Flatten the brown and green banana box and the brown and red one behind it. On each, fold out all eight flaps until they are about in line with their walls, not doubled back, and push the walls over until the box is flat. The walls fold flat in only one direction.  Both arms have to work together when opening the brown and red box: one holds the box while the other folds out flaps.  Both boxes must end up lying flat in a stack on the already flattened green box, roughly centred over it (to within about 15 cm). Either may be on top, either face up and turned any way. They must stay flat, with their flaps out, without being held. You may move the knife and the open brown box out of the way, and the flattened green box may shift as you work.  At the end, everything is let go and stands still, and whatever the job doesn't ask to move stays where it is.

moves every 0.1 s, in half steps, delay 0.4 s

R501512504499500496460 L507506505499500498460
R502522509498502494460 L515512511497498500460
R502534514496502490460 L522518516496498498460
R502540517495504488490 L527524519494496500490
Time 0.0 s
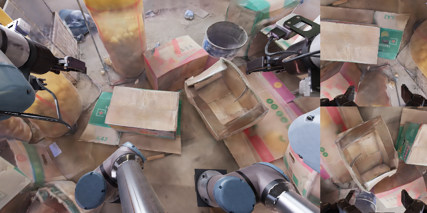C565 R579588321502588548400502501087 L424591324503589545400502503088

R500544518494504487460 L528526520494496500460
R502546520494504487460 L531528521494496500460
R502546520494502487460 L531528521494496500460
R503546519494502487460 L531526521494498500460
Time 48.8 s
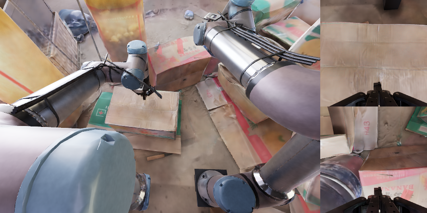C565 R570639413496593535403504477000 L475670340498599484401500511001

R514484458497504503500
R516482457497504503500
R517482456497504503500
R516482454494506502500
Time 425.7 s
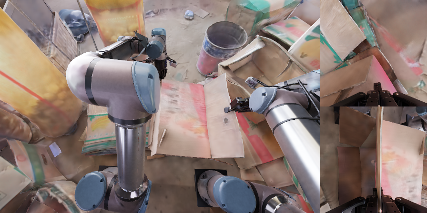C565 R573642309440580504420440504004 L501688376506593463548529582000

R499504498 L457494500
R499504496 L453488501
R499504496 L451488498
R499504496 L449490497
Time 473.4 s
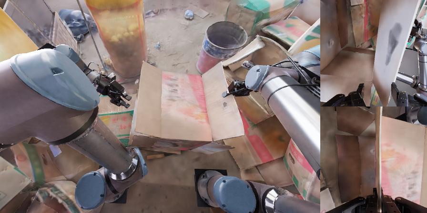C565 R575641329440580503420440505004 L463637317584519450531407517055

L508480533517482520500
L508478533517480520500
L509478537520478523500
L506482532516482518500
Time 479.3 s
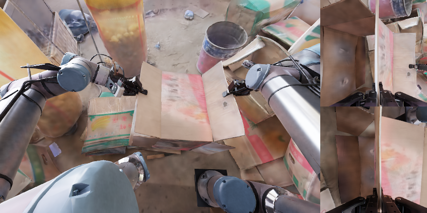C565 R574639328441581503419441505004 L482635328580560495560420506005

R490460498502498493496 L495476494502500506495
R489462499502498493496 L493476492501498507495
R487462501502496493496 L493476492502498509495
R484458500501496492496 L492472491502496509495
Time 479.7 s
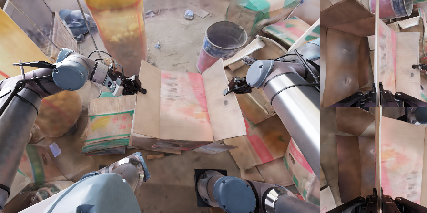C565 R572633328444583503417444504004 L481631327578562496562422506005

R483456502502496490496 L492470491502496511495
R481454503502494490496 L491470489502496511495
R481454503502494490496 L491468489502496511495
R484460503502496490496 L492474491502496509495
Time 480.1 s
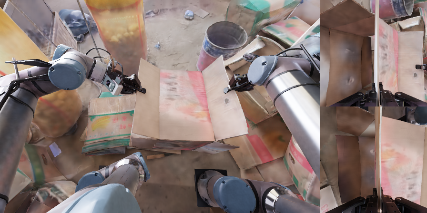C565 R571629327447585503415447503004 L480629326576565496565424506005

R483464507503494492496 L492476491502494511495
R478468511503492492496 L489478491502494511495
R475468517503490492496 L488478489502492514495
R472470519503490492496 L486478491503490516495
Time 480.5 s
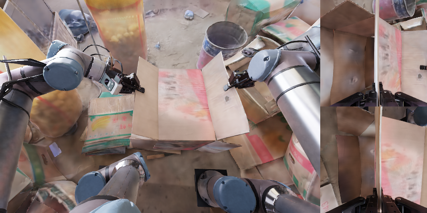C565 R569624328450587502413450500004 L480625324573568498568427506005

R471474525503488492496 L486480491502488517495
R471478531503486492496 L488482492502486517495
R472482535502486493496 L488484492500486516495
R472484538502484493496 L489488494502486514495
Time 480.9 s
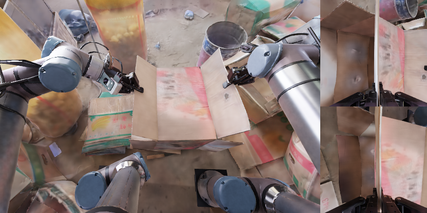C565 R566620329453588502412453497004 L479623323570571500571430508005

R472486538502484493496 L489488494501486513495
R472486538503484495496 L489490494501486513495
R473488539503484495496 L492490494501484513495
R473488539502482496496 L492490494501484513495
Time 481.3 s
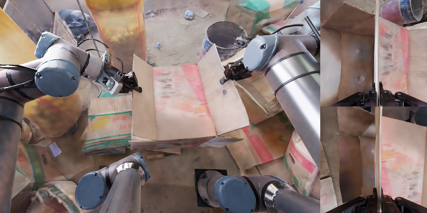C565 R562618333455590500411456492004 L477621322565576504575435512005

R475490541502482496496 L495492494501484513495
R475490541502484496496 L495492494499484511495
R473492539502484496496 L495492497499484511495
R473492539502484496496 L495492497499484511495
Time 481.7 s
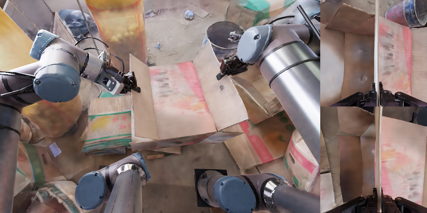C565 R559616337457590498411458485004 L476619321561579508578439516005

R475492541503482497496 L495492497499484511495
R475492538503484497496 L496492495501484510495
R473492539503482497496 L496494495499484508495
R473492539503482497496 L496494495499482508495
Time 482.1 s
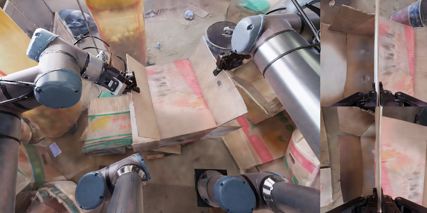C565 R556615342459591496411459479004 L475619320556582511579443522005

R472492541503482497496 L499494496499482508495
R472494541503482497496 L499494496498482510495
R478496533503486497496 L500496497498486507495
R477496531503486497496 L500496497498486507495
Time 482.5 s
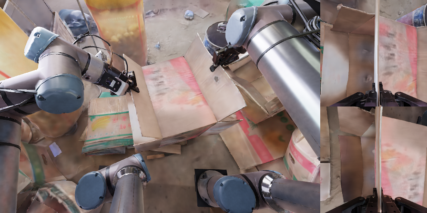C565 R553614346460592494413460472004 L475618320552584515580446527005

R478494533502486496496 L500496497498486507495
R475494535502484496496 L499494496499484508495
R473494537502482496496 L499494496499484508495
R478496530502486499496 L499496498498488507495
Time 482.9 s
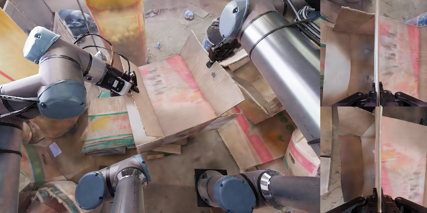C565 R550613351462592492414461466004 L475617319548586517579449533005

R478496530502486499496 L500496497498486507495
R477496531502484499496 L500496497498486507495
R474496534502482499496 L502496496498482507495
R472496532502484499496 L502496496498484507495
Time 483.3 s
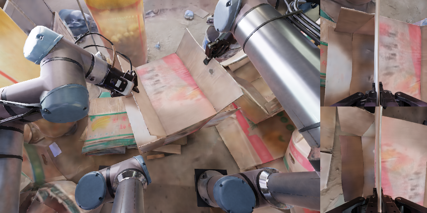C565 R547613355464593490416463460004 L475617319544588519579452539005

R471496533502482499496 L502496496498482507495
R471496533500482497496 L502496496497482508495
R469496535500480497496 L503496495495482507495
R472498532500482497496 L505496496495482507495
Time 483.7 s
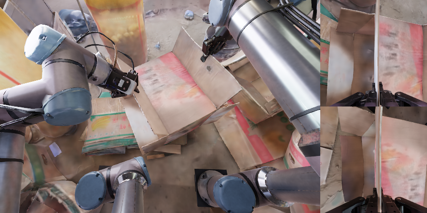C565 R544612358464593489419463455004 L475616318540589521577455544005

R468498530502480499496 L505496493495482507495
R465498530503480497496 L506494492495480507495
R463498530503478497496 L506494489497478508495
R461498529503476497496 L508492488497476508495
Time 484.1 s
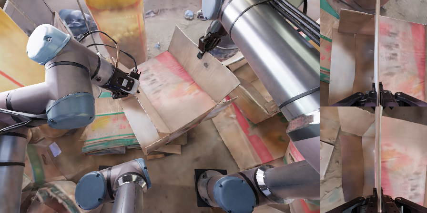C565 R541612362466593486422464449004 L475616318536591522575458551005

R460498530502476499496 L509492486497476508495
R467498523502480499496 L506494489497480505495
R466500519502478499496 L508496485497480505495
R464500516502478499496 L511496479497478505495
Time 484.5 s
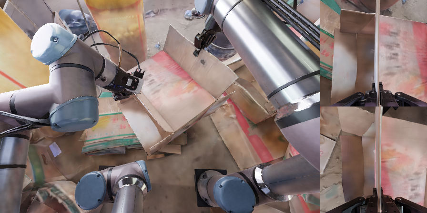C565 R537612366468593484426465442004 L476616316532592522572461558005

R459500514502474499496 L513496475497474505495
R457500514502472499496 L515496471495472507495
R454500511502470499496 L518498466494470505495
R453500507502470499496 L518498463494470505495
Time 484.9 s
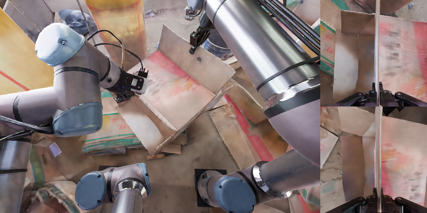C565 R533612368470594482432466435004 L477615315527593523567464565005

R452500502502470499496 L521498460494470505495
R452500500502470499496 L521498460495470504495
R452502497502470499496 L521500460495470504495
R452502494502470499496 L521500460495472504495
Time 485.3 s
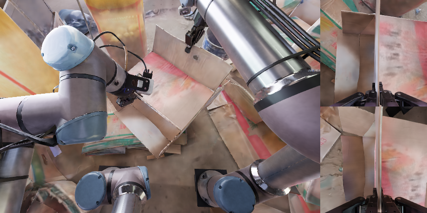C565 R527612370473594479440467428004 L479615311522595524560467573005

R451502492502470499496 L521500460495472504495
R451502490502470499496 L523500459495472504495
R461502492502476499496 L518500469497478503495
R462502490502478499496 L516500470497478503495
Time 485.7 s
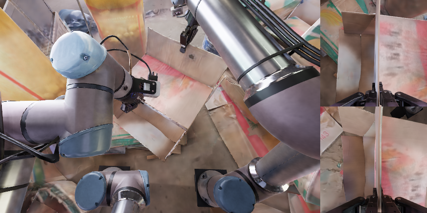C565 R522612370476594477449467421004 L482615306517596524551471581005

R462502490502478499496 L516500473497478503495
R458504489502476499496 L517500471497476503495
R455504489502474499496 L519500470496474501495
R460504490502478499496 L517500474496478501495
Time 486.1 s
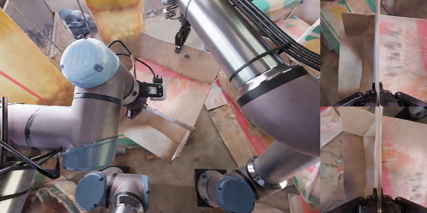C565 R516612369479594475458468415004 L484615301513596524542473586005

R460504490500478500496 L514500477496478501495
R458504492500478500496 L514500480496478501495
R455504491500476500496 L515502481496476501495
R452504491500476500496 L515502481496476501495
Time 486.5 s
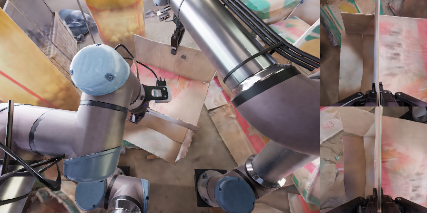C565 R512612367482595473466469411004 L486615298510597523534475591005

R454504490502476499496 L514502483496476501495
R455508491500478500496 L511506488496478501495
R458512494500480500496 L506508492496480501495
R462516496500482500496 L505512496496484501495
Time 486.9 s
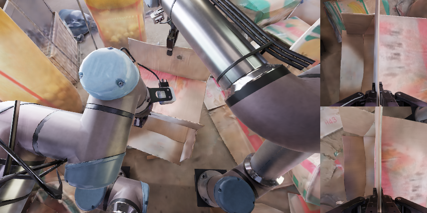C565 R507613366484595472475469408004 L488616295508597522525477594005

R465516496500484500496 L503512497496486501495
R469516498500486500496 L502512499496488501495
R470516497500488500496 L500512500498488501495
R472514498500490500496 L500512500498490501495
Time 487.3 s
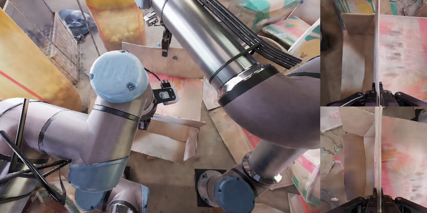C565 R501614365487595471483469407004 L489617293505598520517479596005

R475514498500490500496 L500512500498490501495
R477512498500492500496 L501510502498492501495
R480510499502492499496 L501510502498492501495
R483510499502492499496 L501508502498492501495
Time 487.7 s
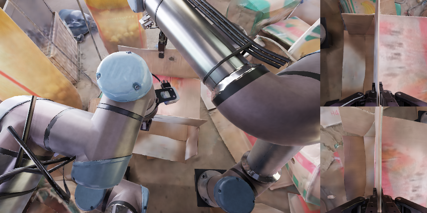C565 R498616365488595470488469406004 L490618293504598518512481597005

R484508500502494499496 L501508502500494500495
R484508500500494500496 L498506501500494500495
R487506501 L498506501
R490508501 L498506501
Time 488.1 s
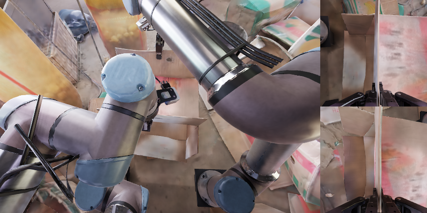C565 R495617365490595470491469405004 L490620293503598518509482598005

R494508500 L498506501
R496508501 L498508501
R497508500 L500508503
R497510500 L500508503
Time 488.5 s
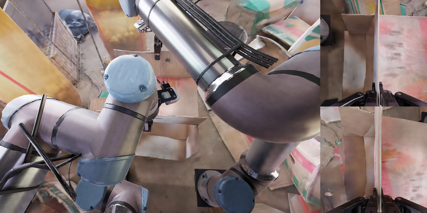C565 R494618365490595470493469405004 L490620293502598517507483598005

R499512498 L500508503
R499512498 L500508503
R499510498 L501508502
R499510498 L501506502
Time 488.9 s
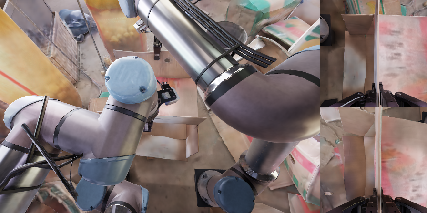C565 R494619365490595470494469405004 L490621293502598517507483598005

R499508498 L501506502
R499508498 L498508501
R499510498 L498508501
R499510498 L498508501
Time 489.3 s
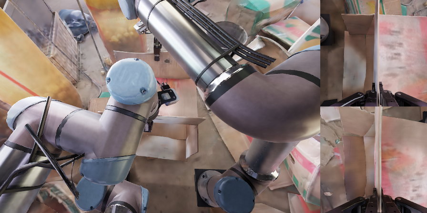C565 R494620365490595470494469405004 L490622293502598517507483598005

R500508500 L498506501
R500504500
hold
hold
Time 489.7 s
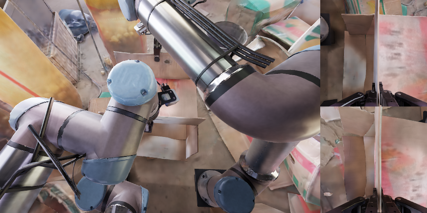C565 R493621365490595470494469405004 L490623293502598517506483598005

hold
hold
hold
hold
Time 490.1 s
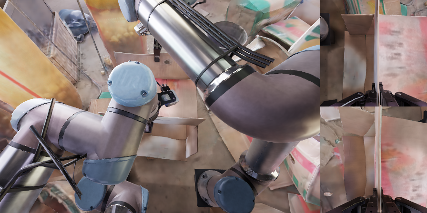C565 R493621365490595470494469405004 L490624293502598517506483598005

hold
hold
R496508498 L497506503
R492514499 L493512501
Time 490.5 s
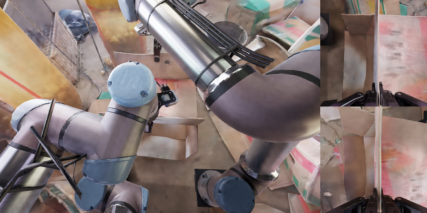C565 R493621365490595470494469405004 L490624293502598518506482598005

R480514499 L480514502
R467514499 L472512501
R460512500 L462510502
R453510501 L456508501
R460508500 L462506499
R459506502 L462506499
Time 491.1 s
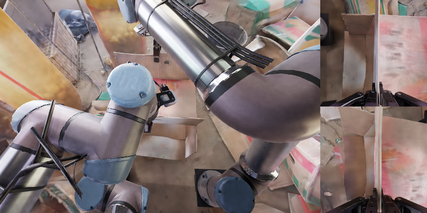C565 R492622365490595470494470405004 L488625293502598518506482598006

R457506500 L462506499
R455504500 L457504500
R452504500 L455504500
R460504500 L462504499
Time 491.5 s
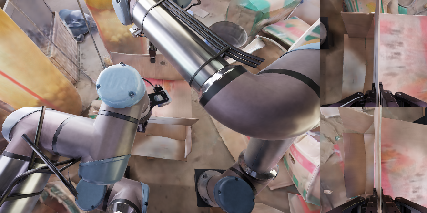C565 R487623365490595470494469405004 L483625294502598518506482598006

R459504502 L462504499
R457506500 L462506499
R453508501 L457508500
R450508501 L455510500
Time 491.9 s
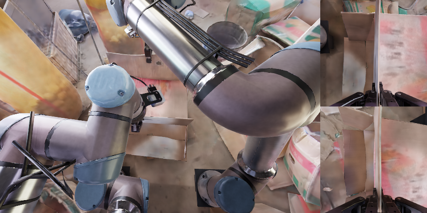C565 R482623366490595470494469405004 L478626294502598518506482598006

R449508502 L453510501
R448508501 L452510500
R459506502 L463508500
R459508502 L463510500
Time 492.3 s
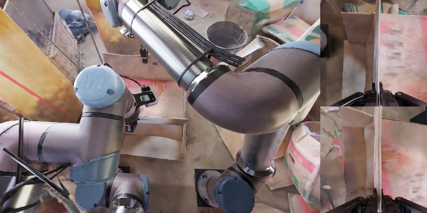C565 R478624366491595470494469405004 L473627294502598518506482598006

R457508503 L463512500
R454510503 L459514502
R452512502 L457514500
R453512501 L457516500
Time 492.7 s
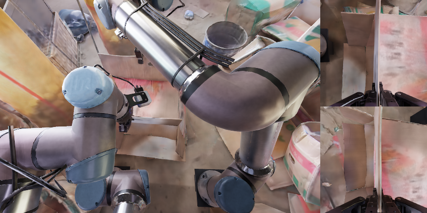C565 R472625366491595470494469405004 L468628294502598518506482598006

R453512501 L460514500
R459510502 L463514500
R462510502 L467514499
R466510501 L470512499
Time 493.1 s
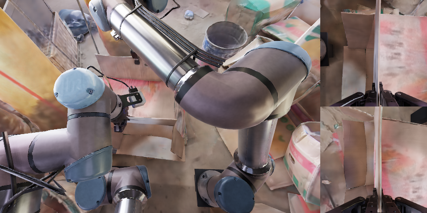C565 R468627366491595470494469405004 L463629295502598518506482598006

R469510501 L473512500
R472510501 L476512500
R473508500 L479512500
R474508501 L482510500
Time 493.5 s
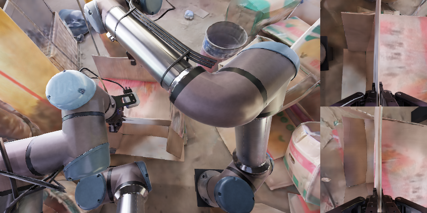C565 R463628366491595470494469405004 L459631295502598518506482598006

R477506501 L484510500
R479506500 L486508499
R482504500 L489508499
R482504500 L489508499
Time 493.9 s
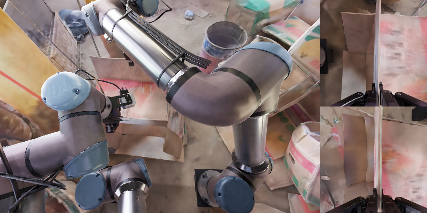C565 R460630367491595470494469405004 L456632295502598518506482598006

R484504500 L492506499
R484504500 L492506499
R484502500 L493506498
R486502499 L493506498
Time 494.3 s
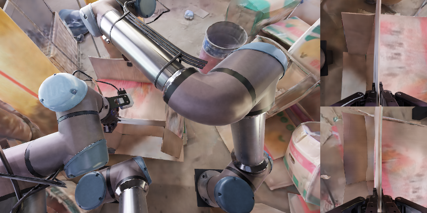C565 R458631367491595470494469405004 L454633295502598518506482598006

R487502501 L494506500
R487502501 L494506500
R487502501 L494504500
R487502501 L494504500
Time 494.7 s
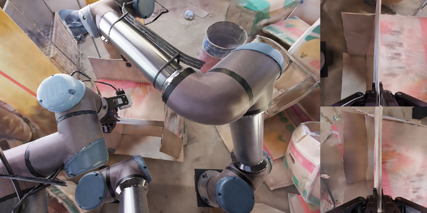C565 R457631367491595470494469405004 L453633295502598518506482598006

R487502501 L494504500
R487502501 L494504500
R487502501 L494504500
R489502499 L494504500
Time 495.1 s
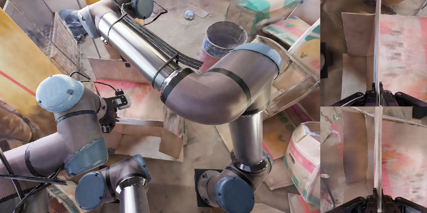C565 R456632367491595470494469405004 L452634295502598518506482598006

R489500499 L496504498
R492500499 L499504498
R492498499
R494498500
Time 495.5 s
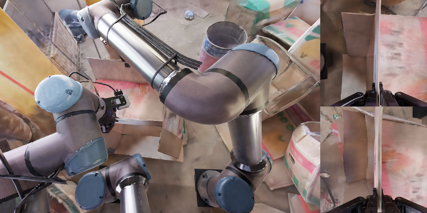C565 R455632367491595470494469405004 L451634295502598518506482598006

R494498500
R496498498
hold
hold
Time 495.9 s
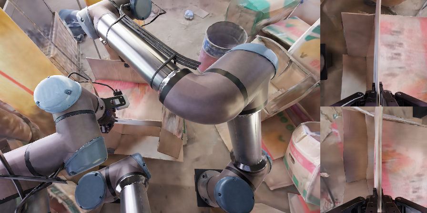C565 R455632367491595470494469405004 L450634295502598518506482598006

hold
hold
hold
hold
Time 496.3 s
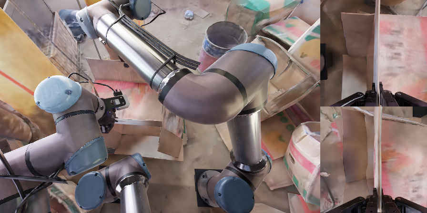C565 R454632367490595470494469405004 L450635295502598518506482598006

R501500502500500500536
R501500502500500500536
R501500502500500500536
R501500502500500500536
R501500502502500499526
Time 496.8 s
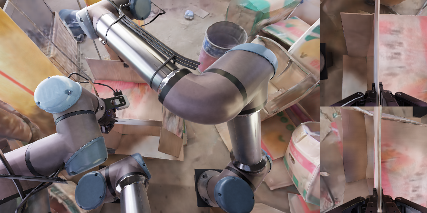C565 R454632367490595470494469405004 L450635295502598518506482598006

R501500502500500497511
hold
hold
hold
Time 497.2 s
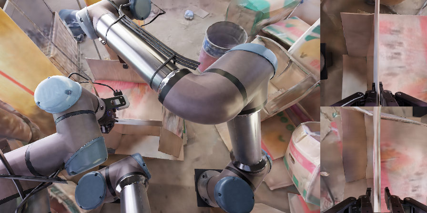C565 R454632367490595469494469405040 L451635295502598518506482598006

hold
hold
hold
hold
